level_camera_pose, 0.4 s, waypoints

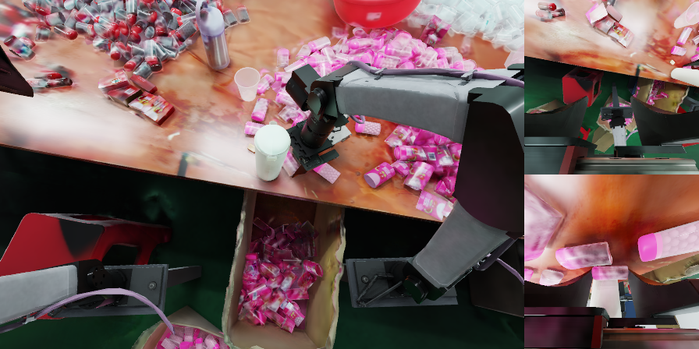R 80 545 232, -11 99 -8, 50 -1 -87, 69. L -361 248 215, 1 88 48, 100 -1 0, 87. Camera 558, 1 94 34, 100 -1 0
R520636308489599492550499413069 L410562304501588548600499500087

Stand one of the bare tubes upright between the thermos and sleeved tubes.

R520632309488599494548501412052
